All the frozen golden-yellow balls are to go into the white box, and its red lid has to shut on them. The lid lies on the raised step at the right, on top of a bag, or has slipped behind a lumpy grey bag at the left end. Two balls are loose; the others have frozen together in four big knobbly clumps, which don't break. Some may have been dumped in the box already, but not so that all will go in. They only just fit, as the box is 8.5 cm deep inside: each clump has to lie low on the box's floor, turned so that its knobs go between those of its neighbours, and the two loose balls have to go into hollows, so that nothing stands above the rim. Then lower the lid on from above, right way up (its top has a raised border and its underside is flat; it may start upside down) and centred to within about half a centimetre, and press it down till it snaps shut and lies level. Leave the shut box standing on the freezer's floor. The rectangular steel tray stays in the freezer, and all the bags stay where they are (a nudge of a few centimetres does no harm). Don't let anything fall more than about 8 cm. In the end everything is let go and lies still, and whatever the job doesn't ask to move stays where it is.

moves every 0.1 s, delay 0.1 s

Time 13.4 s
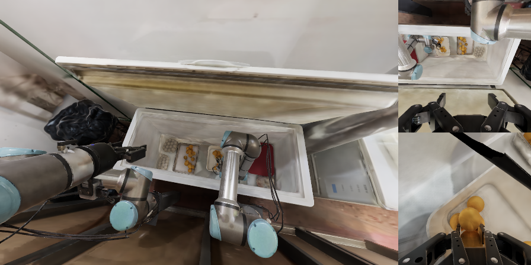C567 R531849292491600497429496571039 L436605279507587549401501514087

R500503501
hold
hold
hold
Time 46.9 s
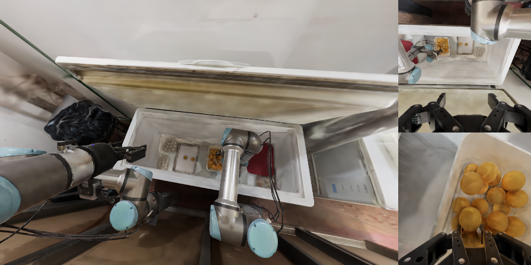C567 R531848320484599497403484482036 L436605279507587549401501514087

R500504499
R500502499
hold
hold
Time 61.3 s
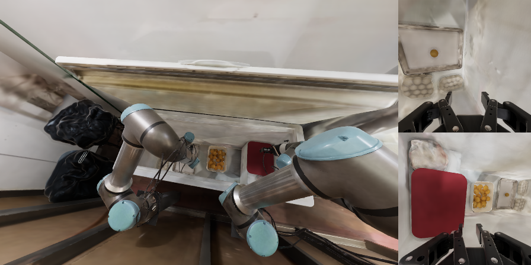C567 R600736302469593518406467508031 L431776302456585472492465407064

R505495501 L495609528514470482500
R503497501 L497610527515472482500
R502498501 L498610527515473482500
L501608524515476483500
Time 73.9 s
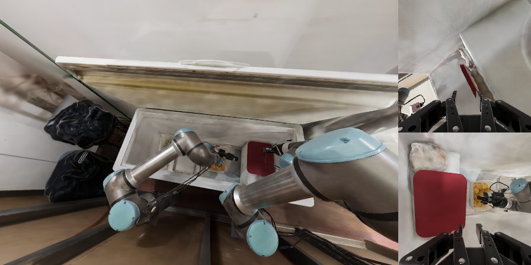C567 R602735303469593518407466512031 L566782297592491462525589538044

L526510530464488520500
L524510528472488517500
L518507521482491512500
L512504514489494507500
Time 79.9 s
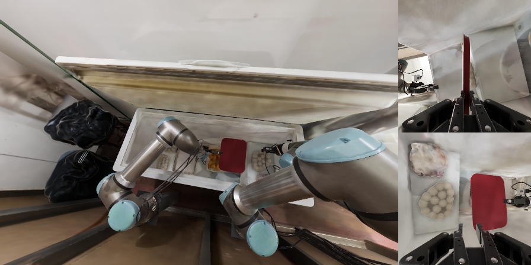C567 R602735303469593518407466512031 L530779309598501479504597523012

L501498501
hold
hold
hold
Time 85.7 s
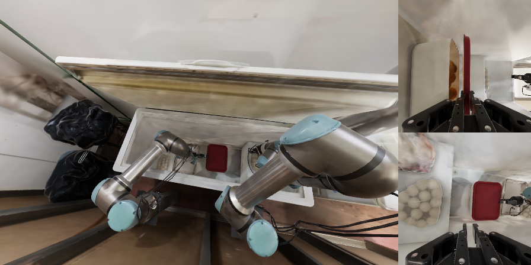C567 R580755305476596512403476506015 L500831312600504495504400500012

R421578505496492491490 L499509498
R424580506496492491492 L499505498499500500514
R426581505496492491493 L499503498499500500508
R428584504497492491495 L499502498499500500508
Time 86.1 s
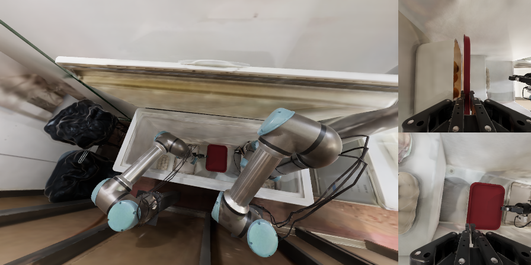C567 R561774307483598507401483500005 L499833312600504494504400500012

R430585503497491491500 L499502498500500500508
R432587503497491491500 L493501499
R433589502497491491500 L486500500
R436587502498491492500 L480500500
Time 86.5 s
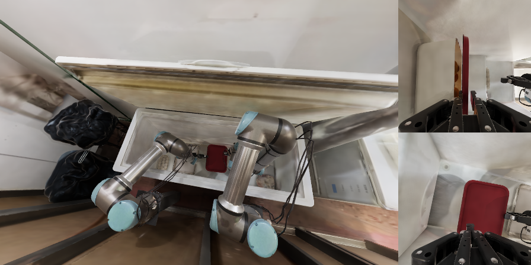C567 R544794308490599503401490494001 L499833312600504495504400500019

R439586501498491492500 L475500500500500501500
R446577501498492493500 L472500500500500503500
R452569500498493494500 L472500500500499505500
R464557500499495495500 L479499501501499505500
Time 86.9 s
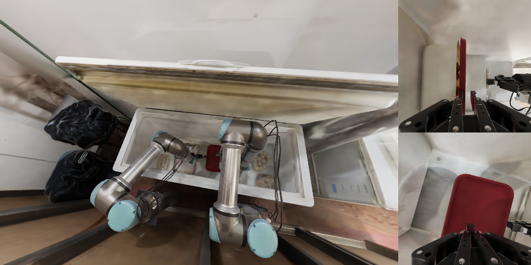C567 R530814309496600501401497486001 L493833312600505495505400500019

R475548499499496497500 L486498502501500504500
R485540499500498498500 L492498502
R492534499 L496498501
R496525499 L499498501
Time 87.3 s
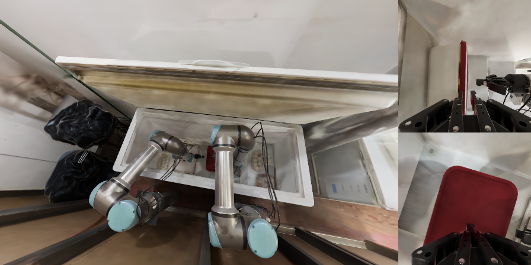C567 R523827309500600500401500483001 L489834312599509495509400500019

R498516499 L500498502
R499509499 L501498502
R499505499 L501498502
R500503499
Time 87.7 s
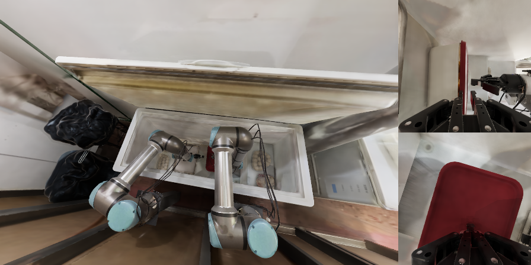C567 R522831309500600500402500483001 L489833312599509495509400500019

R500502499
hold
hold
hold
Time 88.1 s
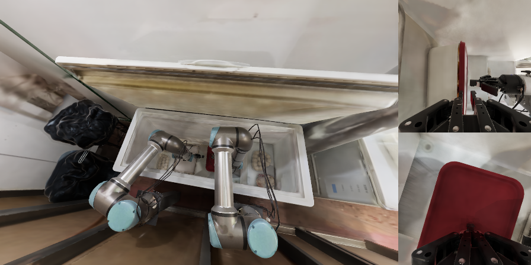C567 R522832309500600500402500483001 L489833313599509495509400499019

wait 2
R500505500
R500510500
R500511500
R500511500
R500509500
R500508501
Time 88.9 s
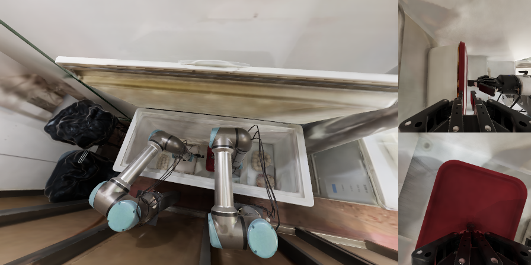C567 R522834309500600500402500483001 L489833313599509495509400499019

R500507501
R500507500
R500505500
R500503500
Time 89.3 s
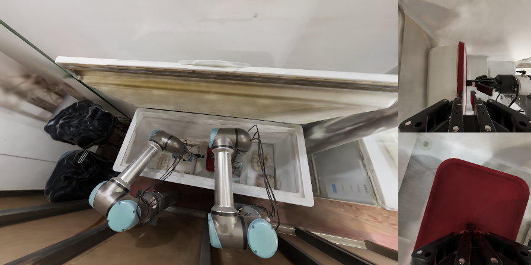C567 R522836309500600500402500483001 L489833313599509495509400499019

hold
hold
hold
hold
R500492500 L494499500500500500513
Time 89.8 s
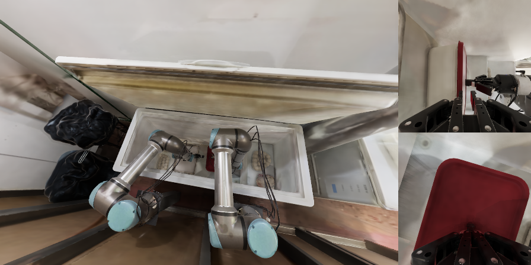C567 R522836309500600500402500483001 L489833312599509495509400499019

R500484500 L487497500500500500513
R502473500499500500517 L481496501500500500526
R504465500500500500517 L477494501500500500526
R506460500500499500532 L477493502500500499525
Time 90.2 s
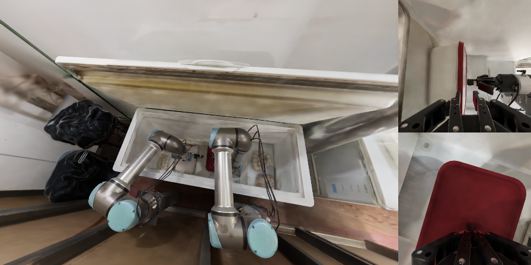C567 R522834309500600500402500483001 L486833312599509495509400500031

R508458500500499500532 L478492503500500499522
R509457500500500500535 L484494503500500499512
R509456500500500500530 L490495503500500500509
R510456499500500500533 L495497503
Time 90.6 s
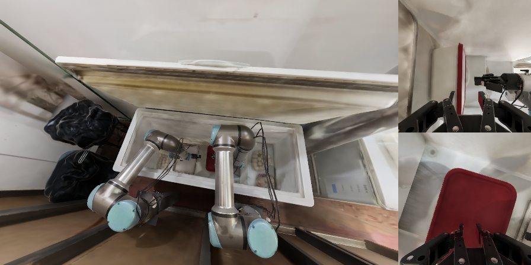C567 R523824309500600499402500482030 L481832312599509495509400500053

R510456499500500500530 L498497502
R509461499500500500526 L499498502
R507466499500500500523 L500498502
R505476500500500500511 L500498502
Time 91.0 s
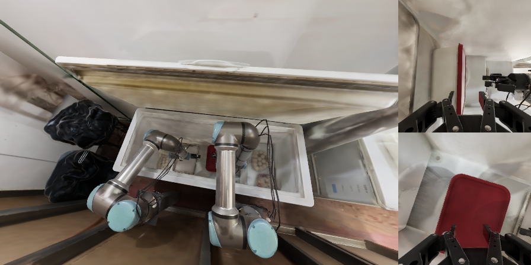C567 R526814308500600499402500482060 L480831312599509495509400500055

R503484500500500500508 L500498502
R502490501
R501494501
R501496501
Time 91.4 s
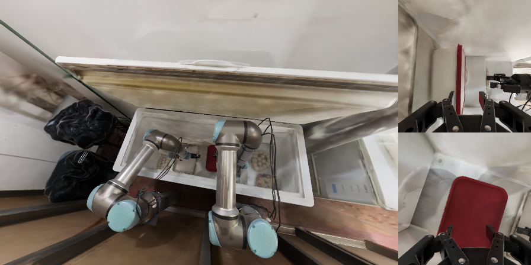C567 R526810308500600499402500482070 L480831313599509495509400500055

R501498501
hold
hold
hold
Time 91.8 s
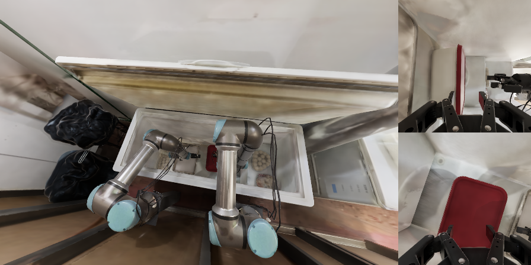C567 R527809308500600499402500482070 L480831313599509495509400500055

hold
hold
hold
hold
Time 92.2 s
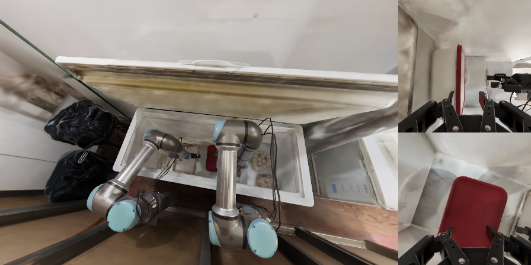C567 R527809308500600499402500482070 L480831313599509495509400500055

hold
hold
hold
hold
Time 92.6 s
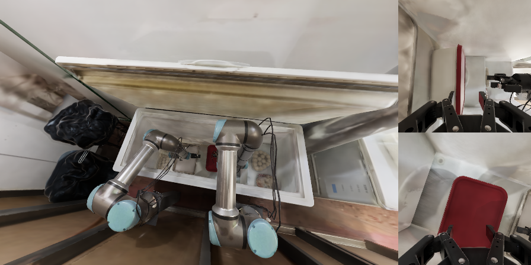C567 R527809308500600499402500482070 L480831313599509495509400500055

hold
hold
hold
hold
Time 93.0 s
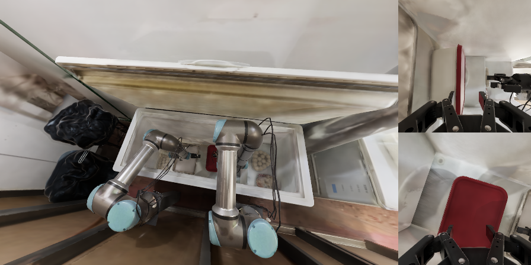C567 R527809308500600499402500482070 L480831313599509495509400500055

done
